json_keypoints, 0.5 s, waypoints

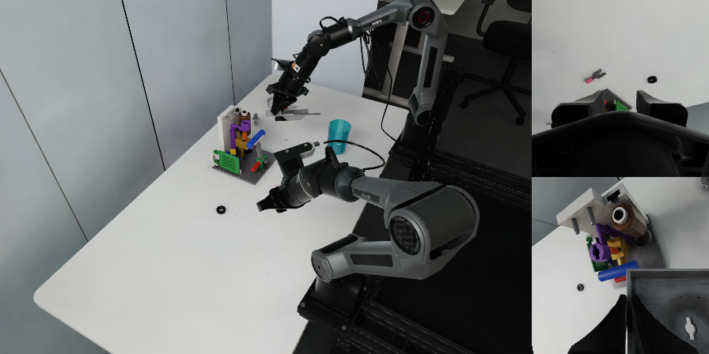R 367 -99 196, 37 30 -88, -26 -87 -41, 4. L 185 190 177, 49 -30 -82, 53 85 0, 36. Camera -106 758 851, 37 -63 -69, -86 -51 0
{"right": {"points": [323.2, -136.0, 301.9, 370.1, -88.9, 201.3, 363.9, -109.8, 191.5]}, "left": {"points": [126.0, 226.1, 274.8, 199.5, 213.3, 176.7, 169.7, 165.8, 176.6]}}

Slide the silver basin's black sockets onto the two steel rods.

{"right": {"points": [295.4, -88.4, 265.7, 310.9, -46.3, 154.0, 296.4, -59.1, 148.9]}, "left": {"points": [126.0, 226.2, 274.6, 199.3, 213.2, 176.5, 169.8, 166.1, 176.4]}}
